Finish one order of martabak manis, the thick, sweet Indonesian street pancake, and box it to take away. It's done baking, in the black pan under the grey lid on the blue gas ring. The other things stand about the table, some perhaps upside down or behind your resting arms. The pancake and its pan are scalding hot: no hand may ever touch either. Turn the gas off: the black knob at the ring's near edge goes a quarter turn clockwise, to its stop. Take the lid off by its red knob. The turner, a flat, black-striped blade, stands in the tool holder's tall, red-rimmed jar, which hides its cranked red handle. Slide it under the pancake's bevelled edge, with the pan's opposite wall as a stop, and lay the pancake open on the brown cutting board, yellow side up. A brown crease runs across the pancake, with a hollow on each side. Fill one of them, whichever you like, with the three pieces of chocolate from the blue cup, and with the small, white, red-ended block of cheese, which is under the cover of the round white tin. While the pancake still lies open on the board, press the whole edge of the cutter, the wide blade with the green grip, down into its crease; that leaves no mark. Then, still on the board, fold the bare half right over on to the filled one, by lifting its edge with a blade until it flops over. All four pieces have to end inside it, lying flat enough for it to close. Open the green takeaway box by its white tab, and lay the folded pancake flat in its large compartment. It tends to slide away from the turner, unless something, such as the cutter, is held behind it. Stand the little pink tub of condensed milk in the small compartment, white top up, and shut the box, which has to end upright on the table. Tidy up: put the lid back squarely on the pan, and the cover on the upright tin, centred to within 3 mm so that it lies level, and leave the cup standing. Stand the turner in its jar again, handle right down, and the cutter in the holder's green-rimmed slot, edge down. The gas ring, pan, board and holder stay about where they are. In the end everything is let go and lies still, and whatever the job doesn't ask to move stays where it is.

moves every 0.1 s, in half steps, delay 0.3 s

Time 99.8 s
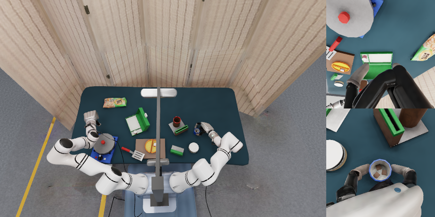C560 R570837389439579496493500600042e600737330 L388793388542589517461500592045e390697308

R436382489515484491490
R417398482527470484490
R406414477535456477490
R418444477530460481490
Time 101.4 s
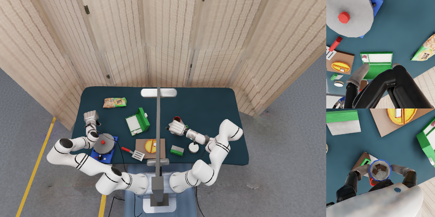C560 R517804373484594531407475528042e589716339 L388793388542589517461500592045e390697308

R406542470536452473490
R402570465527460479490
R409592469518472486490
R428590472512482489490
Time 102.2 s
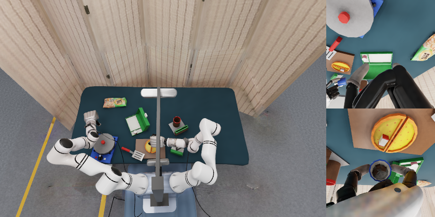C560 R486827363486582555403499477042e568733349 L388793388542589517461500592045e390697308

R500498504
hold
hold
hold
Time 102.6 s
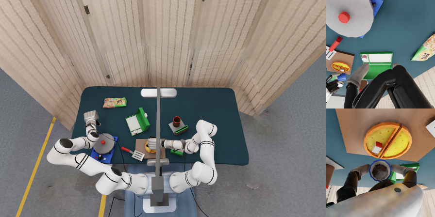C560 R485828362486582555403500476042e566739349 L388793388542589517461500592045e390697308

hold
R501508498517500503490
R501516494532500508490
R505530480539502513490
R503532480550502514490
R502526478545502514490
R500516481539500513490
R500506488530500509490
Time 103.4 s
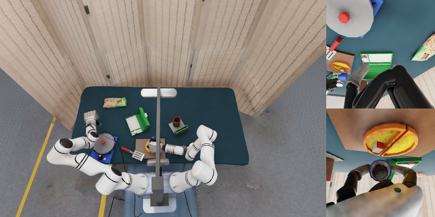C560 R486832362481558579403501476042e568753344 L388793388542589517461500592045e390697308

R498504487521500508490
R498500492517500506490
R498500492514500504490
R500498493514500504490
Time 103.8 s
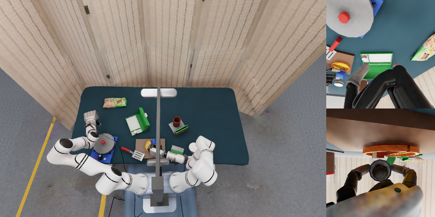C560 R486835360479538590403500477042e568768335 L388793388542589517461500592045e390697308

R500500493514500504490
R500500493513498506490
R498500492514498504490
R498500492514500504490
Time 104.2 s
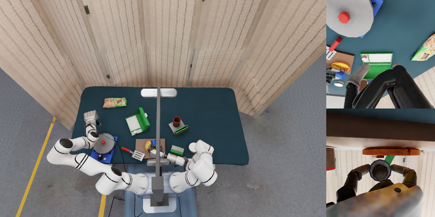C560 R486835360478527594403501477042e567774330 L388793388542589517461500592045e390697308

R498500492514500504490e499528464
R500498493516500505490e498528461
R500500493516500505490
R498498492508500503490
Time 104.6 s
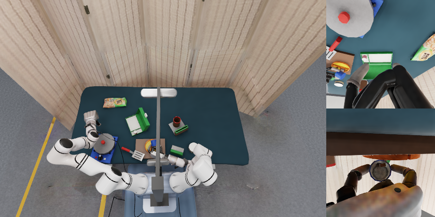C560 R486835359477516596403500477042e566778325 L388793388542589517461500592045e390697308

R497500493
R497484501479498496490
R497468505459498491490
R500456514451500488490
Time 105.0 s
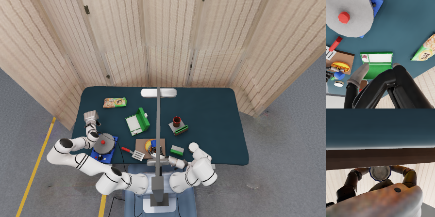C560 R486835358477510597403500477042e567778324 L388793388542589517461500592045e390697308

R500458514452500487490
R500476507473500490490
R502494504493500496490
R502506497
